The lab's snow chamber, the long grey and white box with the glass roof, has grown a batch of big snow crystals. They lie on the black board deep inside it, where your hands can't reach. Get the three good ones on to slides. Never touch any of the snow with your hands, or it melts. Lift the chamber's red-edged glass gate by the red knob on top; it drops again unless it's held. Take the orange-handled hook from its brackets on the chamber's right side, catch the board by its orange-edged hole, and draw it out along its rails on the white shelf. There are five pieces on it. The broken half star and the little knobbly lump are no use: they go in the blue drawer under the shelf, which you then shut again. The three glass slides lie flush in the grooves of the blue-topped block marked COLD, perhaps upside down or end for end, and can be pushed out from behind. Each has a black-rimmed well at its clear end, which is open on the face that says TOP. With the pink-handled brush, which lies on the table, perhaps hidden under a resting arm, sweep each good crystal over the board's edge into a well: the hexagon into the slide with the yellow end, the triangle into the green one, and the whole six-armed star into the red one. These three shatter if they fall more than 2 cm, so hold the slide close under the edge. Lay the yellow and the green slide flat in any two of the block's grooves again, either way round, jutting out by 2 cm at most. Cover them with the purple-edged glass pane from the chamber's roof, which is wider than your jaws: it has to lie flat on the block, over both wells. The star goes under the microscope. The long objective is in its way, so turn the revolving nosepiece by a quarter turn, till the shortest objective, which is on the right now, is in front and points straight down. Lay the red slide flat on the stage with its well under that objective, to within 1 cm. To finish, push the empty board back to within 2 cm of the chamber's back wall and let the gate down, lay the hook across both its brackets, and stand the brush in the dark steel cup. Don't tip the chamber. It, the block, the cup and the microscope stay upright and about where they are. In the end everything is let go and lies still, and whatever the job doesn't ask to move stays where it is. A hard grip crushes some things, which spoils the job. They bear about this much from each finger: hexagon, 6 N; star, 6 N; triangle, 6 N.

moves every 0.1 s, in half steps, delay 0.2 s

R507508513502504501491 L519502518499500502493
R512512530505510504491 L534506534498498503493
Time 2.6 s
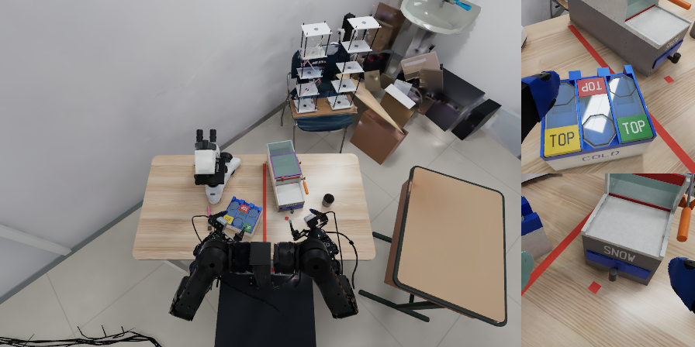C562 R535788350457537582588494548100e559753255 L467781346561524575578494438100e427752258

R522522553511516506476 L563504562500498503480
R527528569514522508480 L583508579499500504484
R533532579514524508470 L591506588500500503476
R531528580514522508480 L590510590499498504483
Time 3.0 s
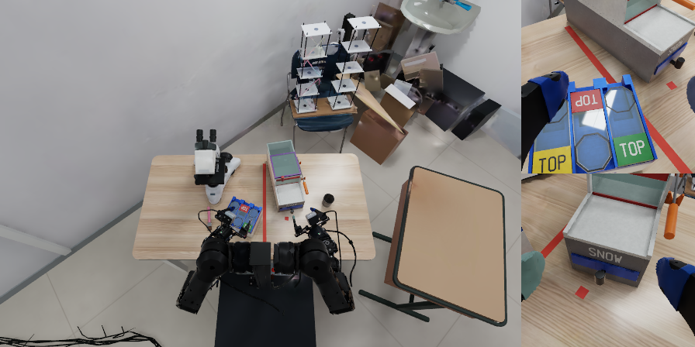C562 R540794357465533588592494539073e557758261 L479783357560528575578496438080e432761267

R533530581515524509477 L591512588499498504476
R533532584515526509486 L592510587498500506483
R528528572511522509492 L591514586496500505487
R522518563511518509500 L592512587496498505495
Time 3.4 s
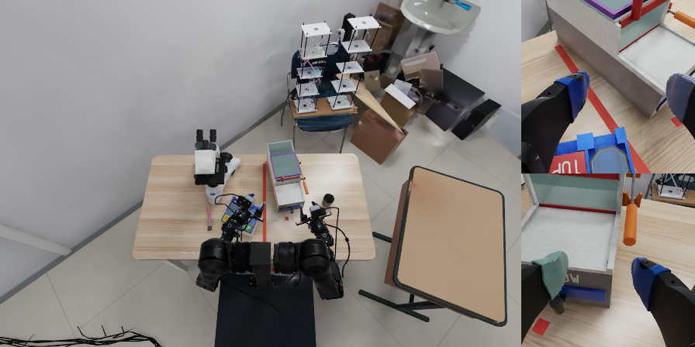C562 R547802371480524595598497522041e552766272 L496785374558531575579499439050e445772285

R511506539509510505500 L573514569496498505500
R499500517 L555510553496500505500e522490573
R495494506 L525512527e500492543
R498496503 L504508511
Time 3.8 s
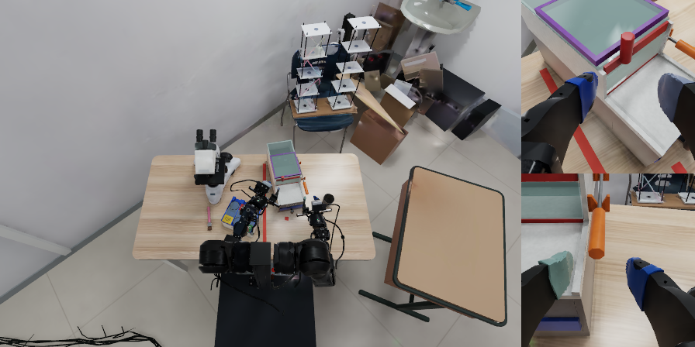C562 R551804379487519597599500514040e549770280 L512786388557533575580499440045e455774300

R498496503 L496506502
R498496503 L496506499
R498496503 L497504500
L497504500
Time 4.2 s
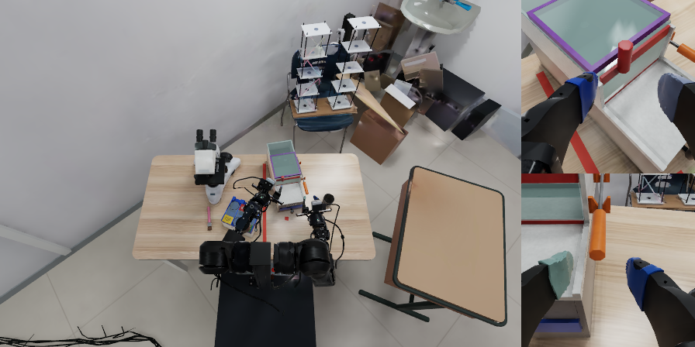C562 R550804379487519597599499514040e549770281 L513787389557534575580500439045e456773305

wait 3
R497502510 L502506507
R497504520 L509508515
R495508536 L519510525
R493510548 L528510529e505488542
R491510554 L531514532e506484548
R491510554 L530516533
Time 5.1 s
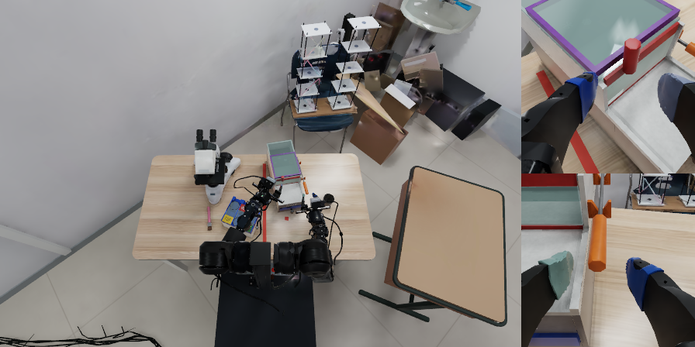C562 R549806385487519597599499514040e548771287 L516790393556534575580499440045e457772309

R494508544 L519516528
R494506534 L521508519
R498502519500500500484 L513504510501500498479
R499500507498500499484 L508500503501500498479e493494512
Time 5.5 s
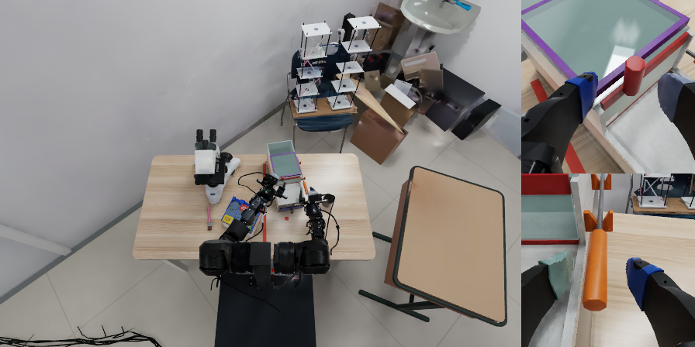C562 R548808393487518597599499514040e547771295 L519793399556535576580501440045e459770315

R500500500498500499491 L504500498500502500488e491496508
hold
hold
hold
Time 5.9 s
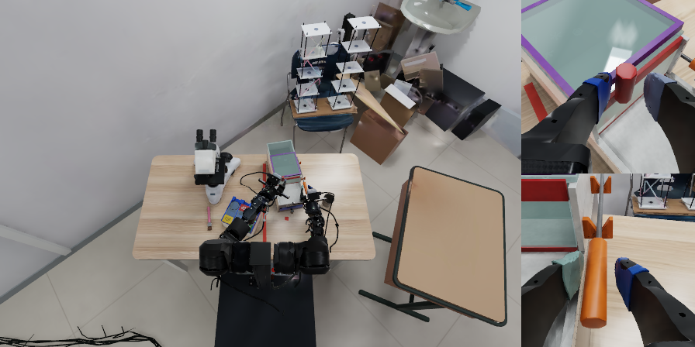C562 R548807395487519597599499514024e547771297 L521793399557534575580501439025e459769317

hold
R500502500500500500476 L503498500500500500476
R501502498500500500476 L503498500500500500476
R501502498500500500487 L500500500500500500487
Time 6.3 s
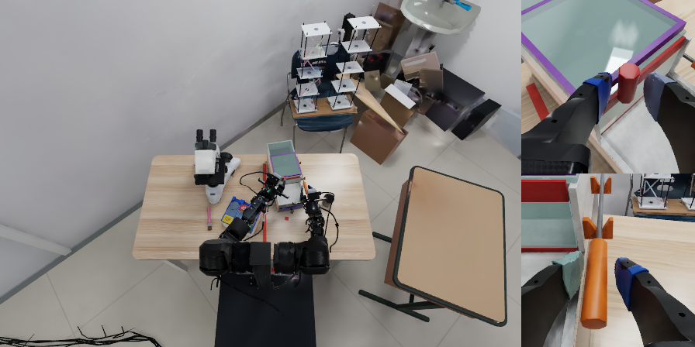C562 R548808395487519597599499514014e547771297 L520793399557534575580501440014e459769317

R500502500500500500487 L500500500500500500487
R500500500500500500487 L500500500500500500487
hold
hold
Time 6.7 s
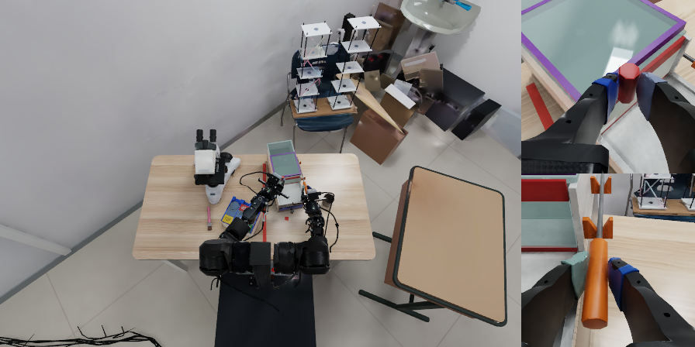C562 R548808395487518597599499514014e547771297 L520793399557534575580501440014e459769317

R500482500 L500482500
R500462500 L500464500
R500448500 L500452500
R503446500 L500452500e479492514
R510464477 L500470500e479492517
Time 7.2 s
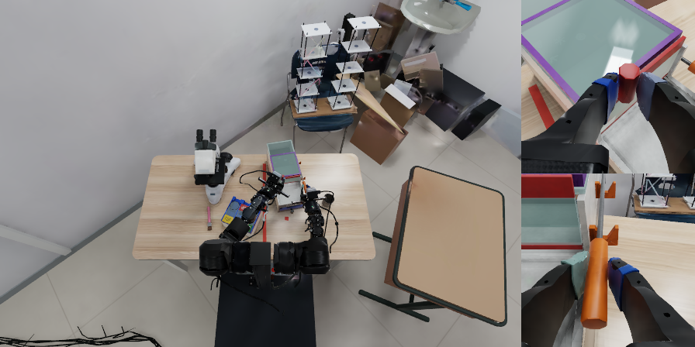C562 R546803395486520597599499514014e547771294 L520788399556535575580500440014e458768317

R516482454 L500486500
R522500416
R525500393
R523502379
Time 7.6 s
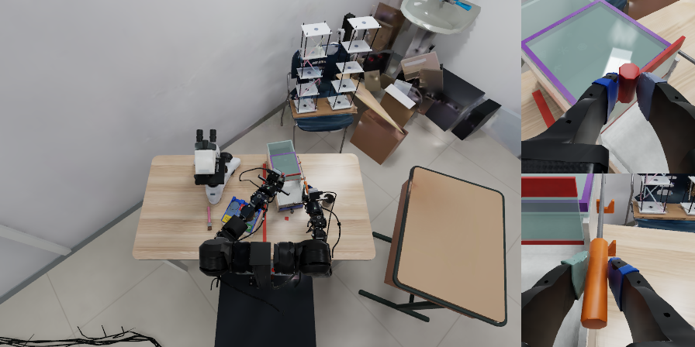C562 R548798387486519597599499514014e549770284 L520784399557535575580500440014e456768319

R522502378 Le485492513
R519502378 Le483492515
R519502378
R494512409
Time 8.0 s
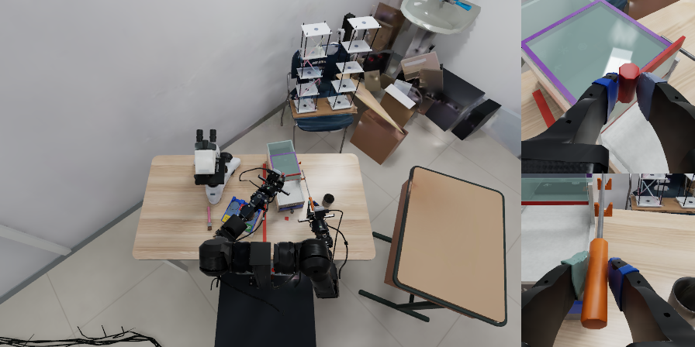C562 R552798364486518597599499514014e550765267 L520784399556535575580500440014e455767320

R470522444
R456524481
R451530498
R471538511 Le489492511
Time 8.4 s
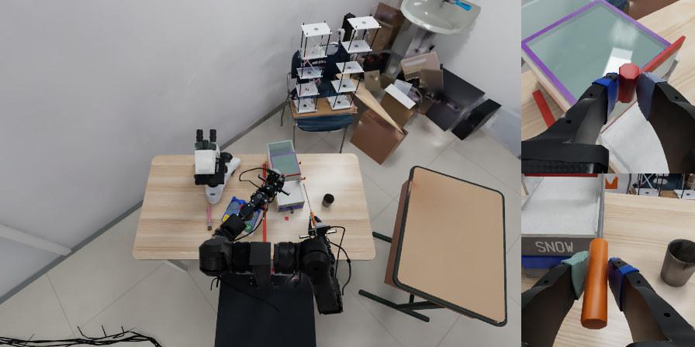C562 R549802351486520597599498515014e549760258 L520784399556535575580500440014e454766321

R487538520 Le487492513
R499522517
R500504510
R499494504
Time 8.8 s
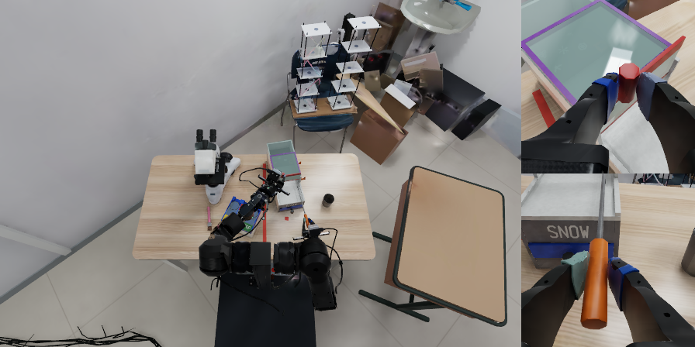C562 R545809353486521597599499514014e546763260 L520784399556535575580500440014e453766322

R500494503
R499496502
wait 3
R497498520
R494500541
R493498555
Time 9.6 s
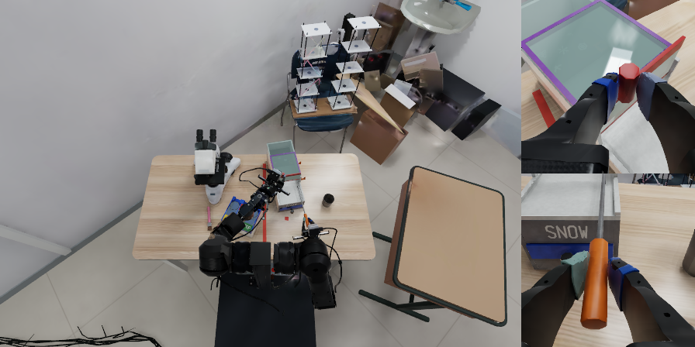C562 R545809354486520597599499514014e546765263 L520784399556535575580500440014e453766322

R493498555
R491494567
R489492580
R488488587
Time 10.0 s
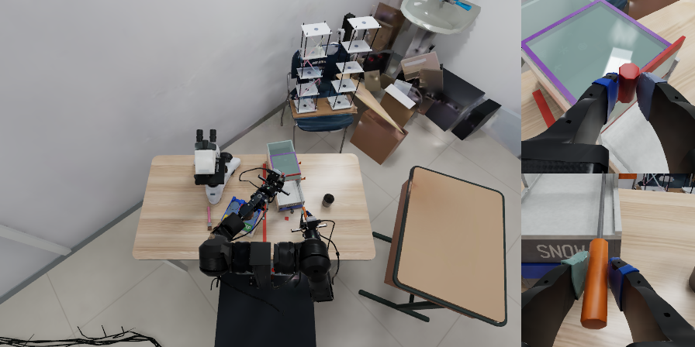C562 R543809365486520597599499514014e545768270 L520784399556535575580500440014e453766322

R488488584
R489492580504500501490
R489494580
R490494565
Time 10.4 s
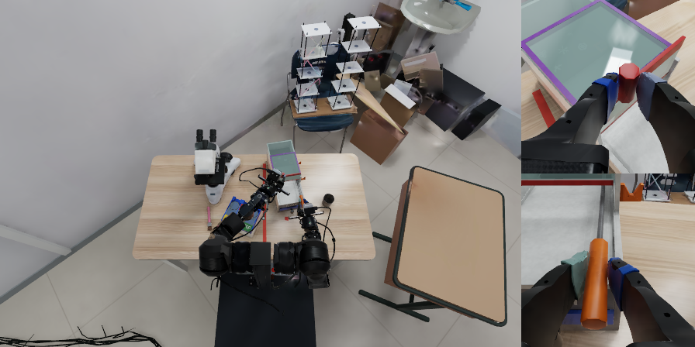C562 R541808380487519597599499514014e544771282 L520784399556535575580500440014e453766322

R492492552
R498498526
R500500510
hold
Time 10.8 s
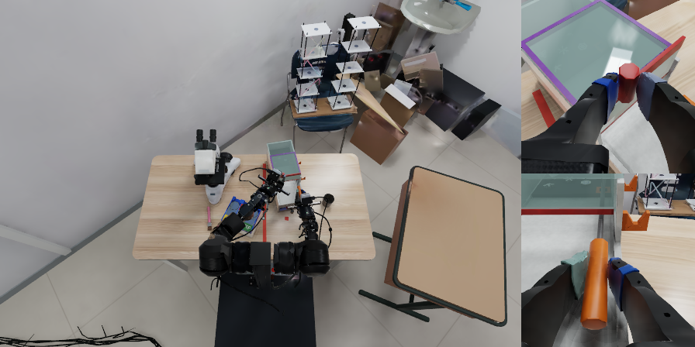C562 R540807390487517598599499514014e543772291 L520784399556535575580500440014e453766322

hold
R502502501496500499490
R504502501490500500490
R508498503488500499490
R508496503488500499490
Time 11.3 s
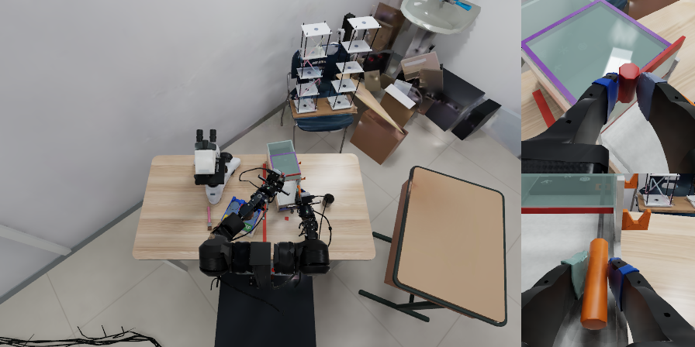C562 R540808391487521597599499514014e543772291 L520784399556535575580500440014e453766322

R501498498491500498490
R494496495
R486500492496500499490
R485504491493500499490
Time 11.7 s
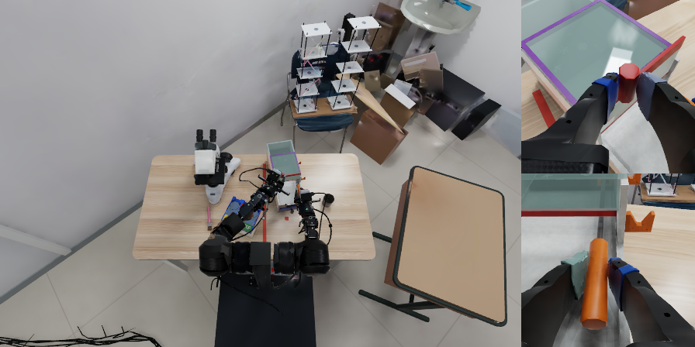C562 R539807391486526596599499514014e543772291 L520784399556535575580500440014e453766322

R502502491
R522502492494500501490
R515504487493500499490
R506506482494500498490
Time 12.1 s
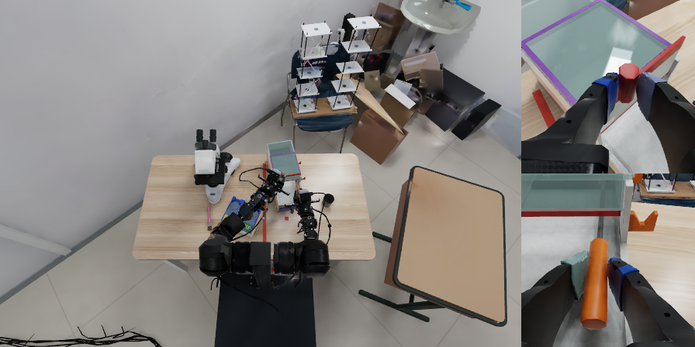C562 R539806390486528595599500514014e542772289 L520784399556535575580500440014e453766322

R502508468
R506508456493500499490
R509510439493500499490
R512510426
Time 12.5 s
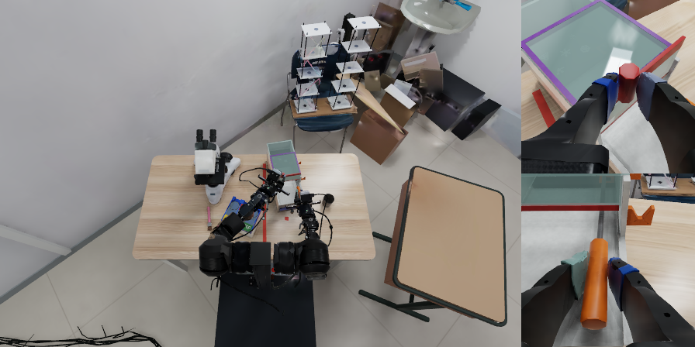C562 R539805386487530594599500514014e543772284 L520784399556535575580500440014e453766322

R514512417
R514512417
R514512417494500498490
R513512414494500498490
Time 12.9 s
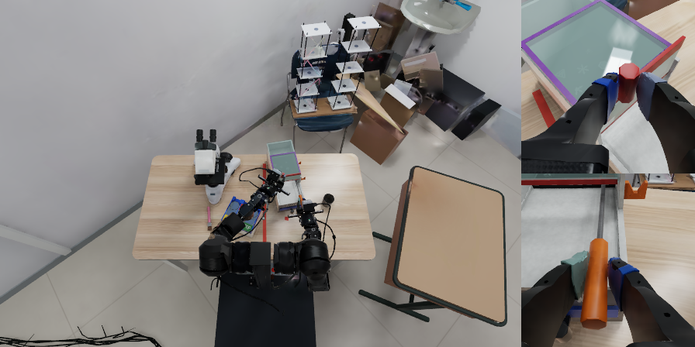C562 R541805373487530594599500514014e544769273 L520784399556535575580500440014e453766322

R513512414493500499490e516464437
R515512415493498499490e517462439
R514512417494498498490
R512512416493500499490
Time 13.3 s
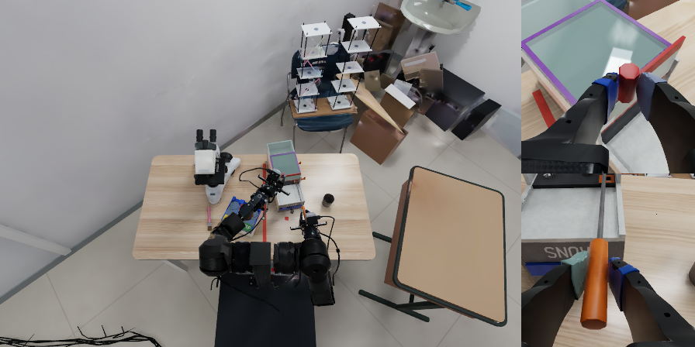C562 R543805358487530594599500514014e546763261 L520784399556535575580500440014e453766322

R512510416493500499490
R512510416492498497490
R512510426492498497490
R510510435493498499490
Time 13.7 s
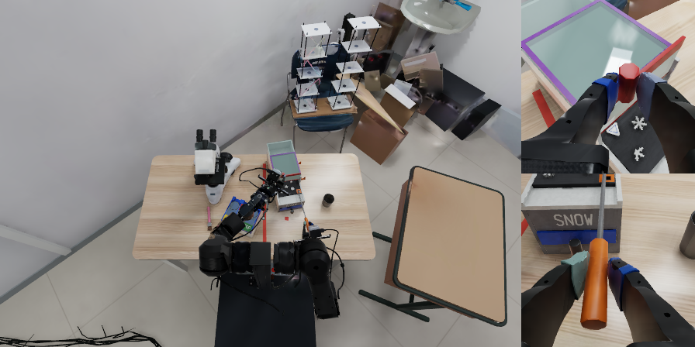C562 R545806344487531594599500513014e547756252 L520784399556535575580500440014e453766322

R509510449493498499490
R506510459
R505510464
R505510464
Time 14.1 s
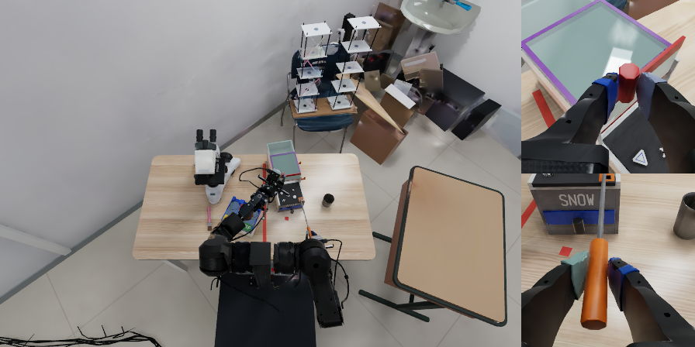C562 R547805334487531594599500514014e547751247 L520784399556535575580500440014e453766322

R502508481497500500490
R500508500500500500490
R501486506512498501490
R505462506522498502490
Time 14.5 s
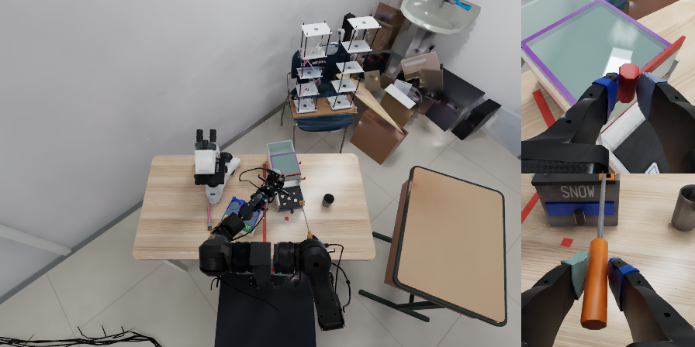C562 R547806331487532594599500514014e547749246 L520784399556535575580500440014e453766322

R530454533514500501490
R555456563
R557464603
R543480627505498496490
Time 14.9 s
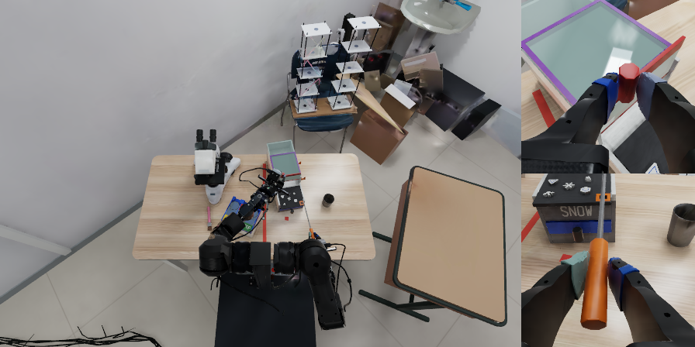C562 R552800337487525596599501513014e549752250 L520784399556535575580500440014e453766322

R519490639506498499490
R502490641
R484490637
R481490635
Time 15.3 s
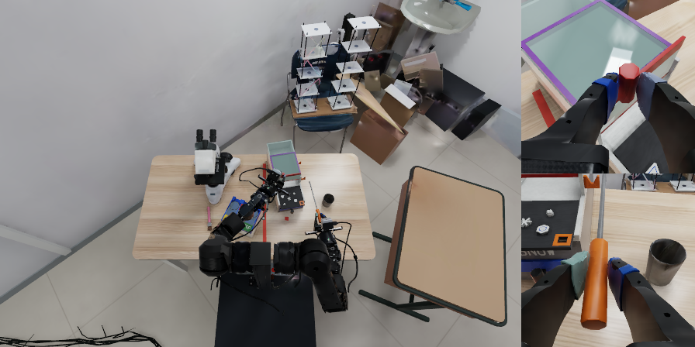C562 R557799361487524596599500513014e553761264 L520784399556535575580500440014e453766322

R479490628
R477492624
R481494599
R487492576
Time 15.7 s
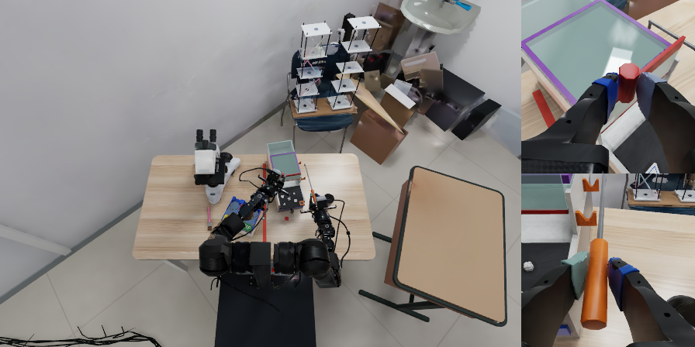C562 R554799385487523596599499513014e553768282 L520784399556535575580500440014e453766322

R494494541
R497500513
hold
hold
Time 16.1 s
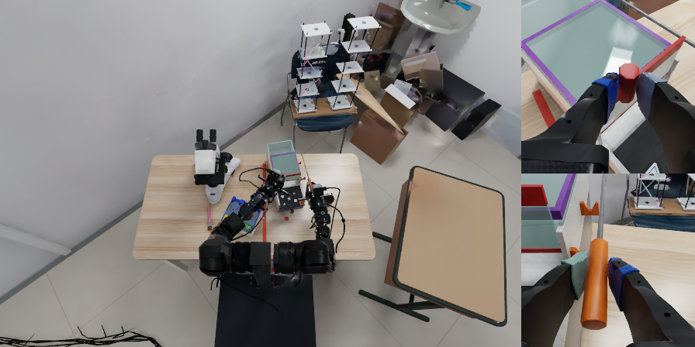C562 R552798395487522597599499513014e551770293 L520784399556535575580500440014e453766322

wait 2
R486516499 L500514500
R470528497498498499490 L500530500
R470534497 L500536500
R486530499 L499536502
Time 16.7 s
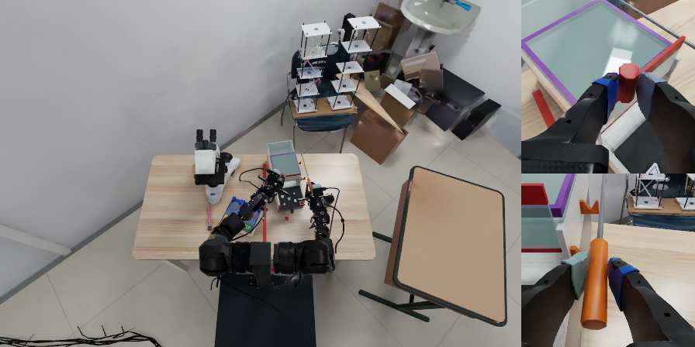C562 R550800394487523597599499514014e550770293 L520787399557534575580500439014e453766322

R500526503 L497528500
R500524503 L497522500
R499512502499500502515 L500512500500500500537
R499506502497500500515 L499506502500500500537e495496506
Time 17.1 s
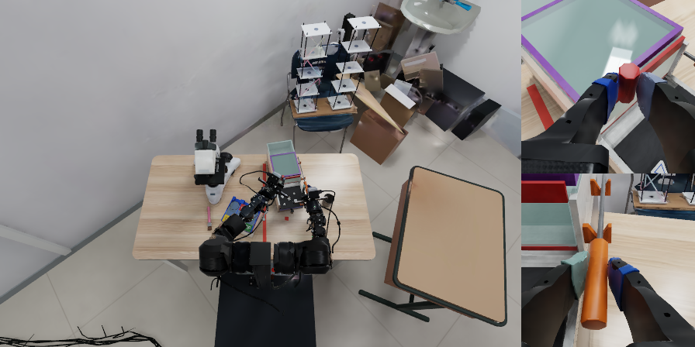C562 R548806394486522597599499514014e549770295 L520792399557534575580500439014e454766321

R502500501500500500513 L500502500500498500529e495496506
L500500500502500501510
hold
hold
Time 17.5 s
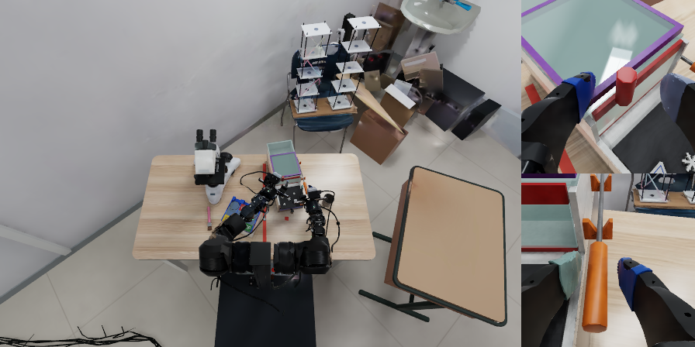C562 R548807394486523596599499514028e548770296 L521792399557534575580500440050e454766322

hold
hold
hold
hold
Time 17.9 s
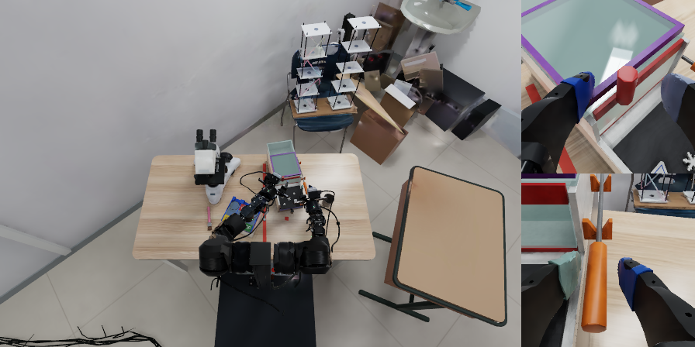C562 R548807394486523596599499514028e549770294 L521792399557534575580500440050e452766321

R502496484 L490496487
R506494466 L481490475
R509490436 L470484457497502500507
R517488417 L466480443496506502507
R503494401488500499500 L464478442496512502521
R491502394480500497500 L467478441496516502518
